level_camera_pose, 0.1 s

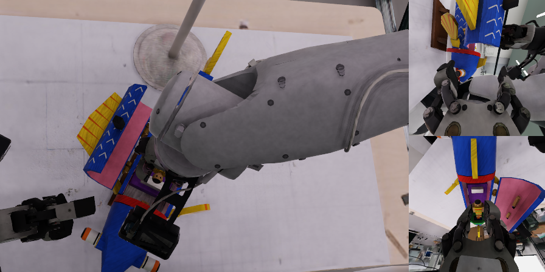R 124 677 148, 0 100 1, -91 0 41, 25. L 13 678 87, 93 24 27, 24 -97 3, 89. Camera 852, 26 92 28, 96 -27 0
R531669287500600501409500541025 L503670272593524527524403503089

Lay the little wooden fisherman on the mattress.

R531671287500600500409500541000 L503670272593524527524403503090
